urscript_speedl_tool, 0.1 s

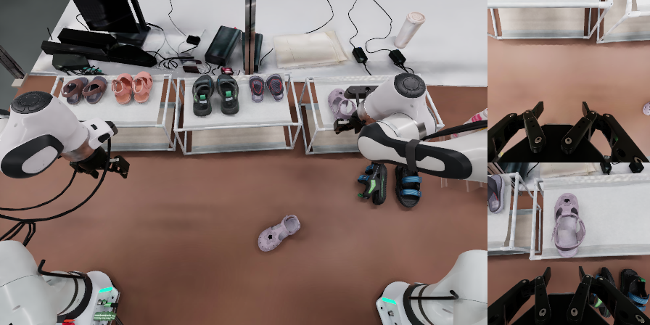R 366 790 530, -3 95 31, 100 2 3, 65. L -422 760 342, 0 100 0, 100 0 1, 83. Camera 1012, 0 89 46, 100 0 0

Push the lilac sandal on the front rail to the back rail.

speedl(in_tool([0.015, -0.004, 0.021, -0.01, 0.16, -0.01]), a=5) # right
rq_move(142) # right
speedl(in_tool([0.000, 0.000, 0.000, 0.00, 0.00, 0.00]), a=5) # left
rq_move(5) # left
